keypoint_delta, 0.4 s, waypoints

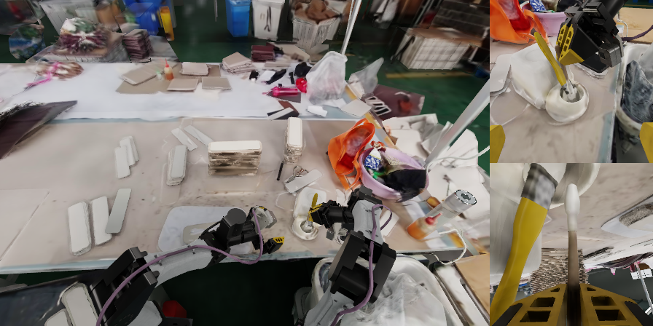R 274 738 426, -64 64 41, -66 -19 -73, 9. L 115 691 346, 89 28 36, 38 0 -93, 94. Camera 879, 2 73 68, 100 -2 0

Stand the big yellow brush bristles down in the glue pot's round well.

R497531498491498492502500505 L500502500502501496498503504
